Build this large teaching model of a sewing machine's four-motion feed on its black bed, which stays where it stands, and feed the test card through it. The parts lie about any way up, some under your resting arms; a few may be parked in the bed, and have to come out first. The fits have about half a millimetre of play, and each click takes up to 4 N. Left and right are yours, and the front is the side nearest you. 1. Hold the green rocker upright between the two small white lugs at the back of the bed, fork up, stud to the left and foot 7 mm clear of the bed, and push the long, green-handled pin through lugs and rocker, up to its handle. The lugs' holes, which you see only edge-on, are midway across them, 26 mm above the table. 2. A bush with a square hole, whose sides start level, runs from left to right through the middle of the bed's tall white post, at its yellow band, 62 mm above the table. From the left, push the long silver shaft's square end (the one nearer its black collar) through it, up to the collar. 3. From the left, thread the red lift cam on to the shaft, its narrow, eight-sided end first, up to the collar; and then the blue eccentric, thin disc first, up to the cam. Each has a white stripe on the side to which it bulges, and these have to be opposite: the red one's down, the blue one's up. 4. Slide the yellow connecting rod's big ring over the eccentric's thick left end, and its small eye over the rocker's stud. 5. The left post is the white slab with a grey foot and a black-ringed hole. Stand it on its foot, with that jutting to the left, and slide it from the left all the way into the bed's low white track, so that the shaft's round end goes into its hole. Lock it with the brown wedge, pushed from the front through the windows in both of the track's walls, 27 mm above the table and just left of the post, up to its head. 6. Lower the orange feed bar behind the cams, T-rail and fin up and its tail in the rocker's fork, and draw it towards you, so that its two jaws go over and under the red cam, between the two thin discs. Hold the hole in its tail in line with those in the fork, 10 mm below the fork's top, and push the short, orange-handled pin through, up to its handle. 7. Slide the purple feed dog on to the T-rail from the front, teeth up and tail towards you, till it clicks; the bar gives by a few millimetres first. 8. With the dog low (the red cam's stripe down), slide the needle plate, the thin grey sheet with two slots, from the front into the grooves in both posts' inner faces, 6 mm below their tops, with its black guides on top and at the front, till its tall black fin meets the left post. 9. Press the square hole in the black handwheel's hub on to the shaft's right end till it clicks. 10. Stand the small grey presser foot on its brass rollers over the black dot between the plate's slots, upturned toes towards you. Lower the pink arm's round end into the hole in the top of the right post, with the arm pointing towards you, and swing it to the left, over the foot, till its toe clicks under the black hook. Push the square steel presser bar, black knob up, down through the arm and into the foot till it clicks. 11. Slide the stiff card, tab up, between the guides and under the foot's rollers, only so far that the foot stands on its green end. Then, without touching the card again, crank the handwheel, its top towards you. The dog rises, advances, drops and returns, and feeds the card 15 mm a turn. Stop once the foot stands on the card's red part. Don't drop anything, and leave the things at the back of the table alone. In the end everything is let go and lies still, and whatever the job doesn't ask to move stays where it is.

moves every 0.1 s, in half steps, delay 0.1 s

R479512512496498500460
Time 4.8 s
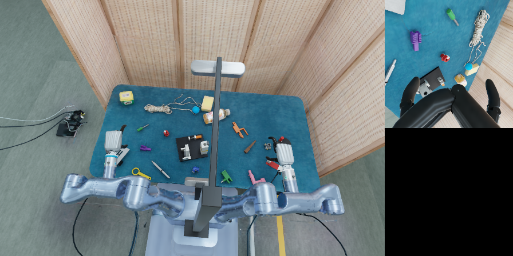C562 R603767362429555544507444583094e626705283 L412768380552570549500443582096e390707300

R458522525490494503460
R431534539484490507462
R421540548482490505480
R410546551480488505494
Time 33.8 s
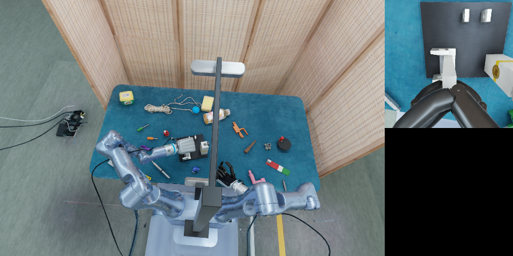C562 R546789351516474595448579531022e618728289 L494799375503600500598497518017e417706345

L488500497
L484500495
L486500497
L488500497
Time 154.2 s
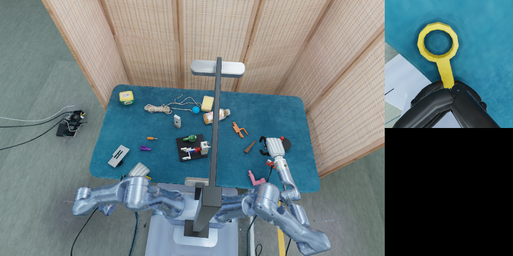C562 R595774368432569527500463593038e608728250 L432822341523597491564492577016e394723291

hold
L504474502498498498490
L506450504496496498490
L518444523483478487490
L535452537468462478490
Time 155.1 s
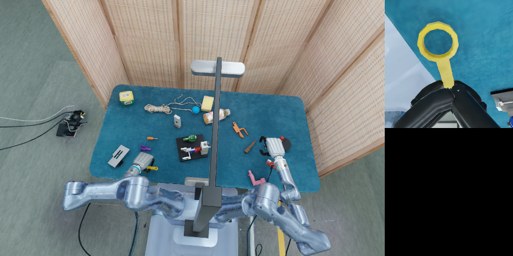C562 R595774368432569527500463593038e608728250 L443809351548585476534507594016e390710297

L559494542458452469490
L559494542458454469490
L553496540458454469490
L549494542460456471490
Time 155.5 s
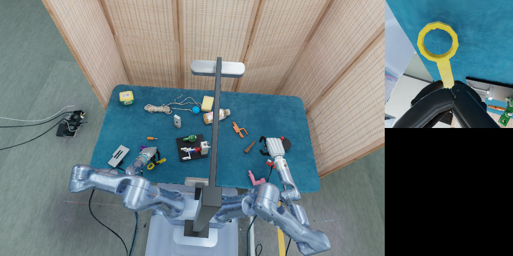C562 R595774368432569527500463593039e608728250 L455808359573563474506532594016e394710313

L545498543460458473490
L545498543458458473490
L543498543458458473490
L545498543460458473490
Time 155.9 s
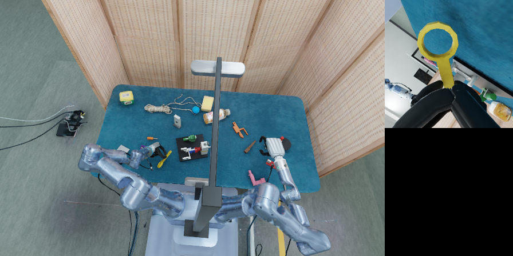C562 R595774368432569527500463593039e608728250 L465808368590540484488560579016e403704331

L543500543458456473490
L543500543458456471490
L542504529460462473490
L528496532479476484490
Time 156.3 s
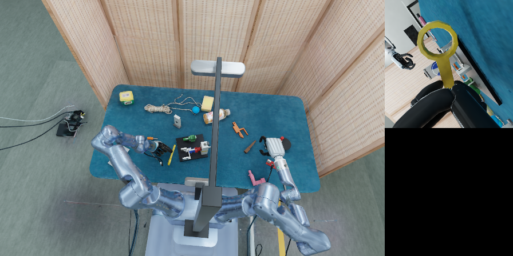C562 R595775368432569527500463593039e608728250 L473809375598519504481584551016e420696347

L529492544479474482490
L535496541472470480490
L545504515468480480490
L545504513477486484490
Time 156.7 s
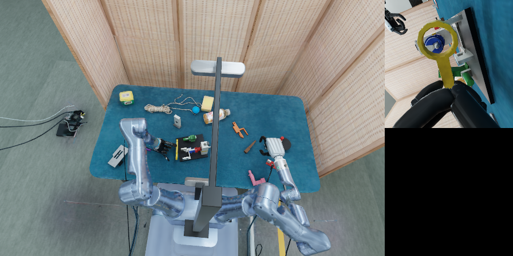C562 R595775368432569527500463593039e608728250 L480809384596508526484594530016e446696356

L539504511483490487490
L533500508491494493490
L526500500
L516500501
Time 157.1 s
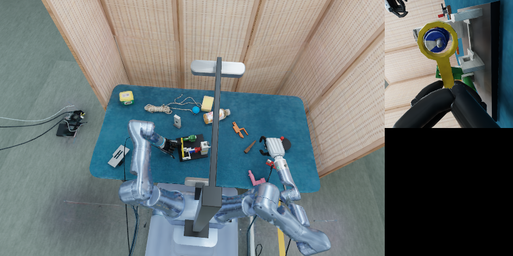C562 R595775368432569527500463593039e608728250 L487809387594504533489598519016e452701356

L506500498
hold
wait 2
L504498500498502498490
L504498502496504498490
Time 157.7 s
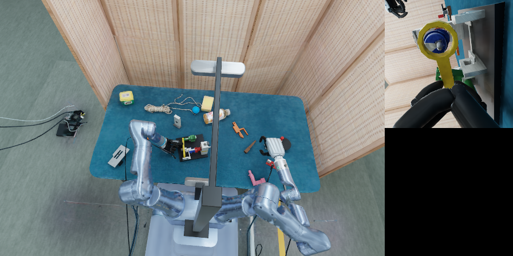C562 R595775368432569527500463593039e608728250 L488809387594504532490598519016e453702356

L506500502
L508502499
L510502499
L508500501
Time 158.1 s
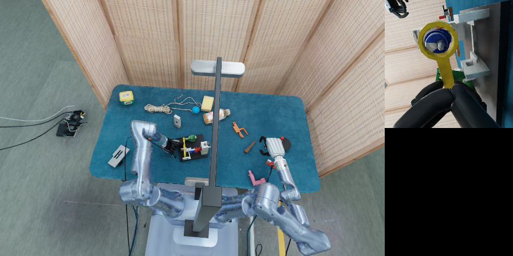C562 R595775368432569527500463593039e608728250 L490809387595504531490598517016e454703356

L506500502
L506500502
L506500500
L506500500
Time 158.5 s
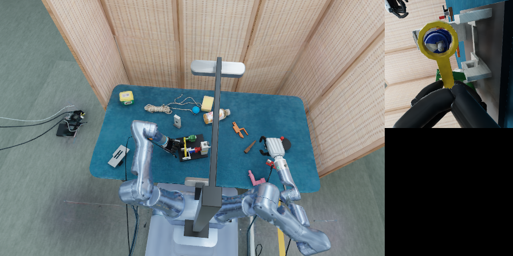C562 R595775368432569527500463593039e608728250 L490809387595504531490598517016e454703356

L508500499
L508500499
L508500499
L506500500
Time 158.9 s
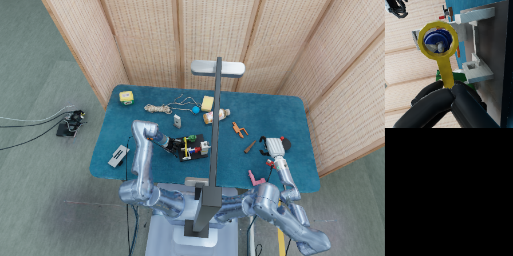C562 R595775368432569527500463593039e608728250 L491809387595504531490598517016e455703356

L506500502
L508500501
L506500504
L502500504498502498490
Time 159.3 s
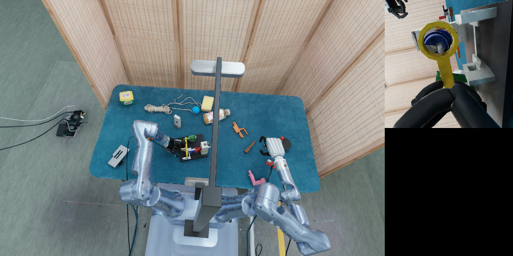C562 R595775368432569527500463593039e608728250 L492809388595504531490598517016e455703356

L500498506
L500498506
L500498506496500500490
L499496508
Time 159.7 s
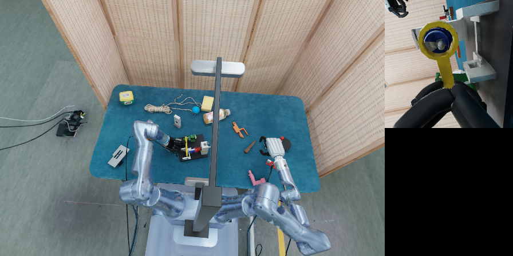C562 R595775368432569527500463593039e608728250 L492808389595504531491598515016e455705356

L498498506498502498490
L498498506496500498490
L500498506
hold
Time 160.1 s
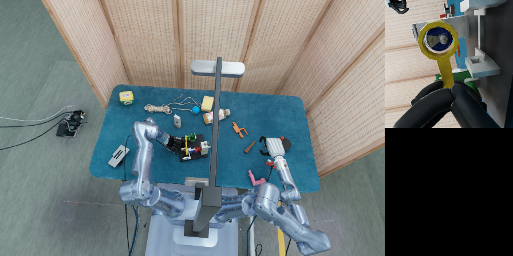C562 R595775368432569527500463593039e608728250 L492808391595505530491599513016e455706355

hold
hold
hold
L502500498500496500490
L502500498500492500490
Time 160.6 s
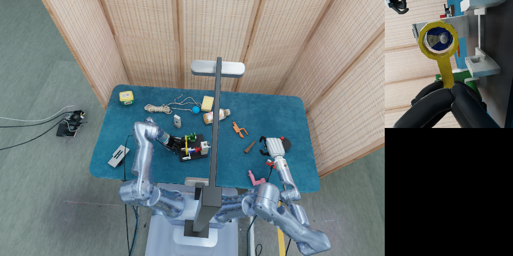C562 R595775368432569527500463593039e608728250 L492808390595505531491599513016e455706355

L504498502502490500490
L504498504502490502490
L502498504500492500490
L502498504500492500490
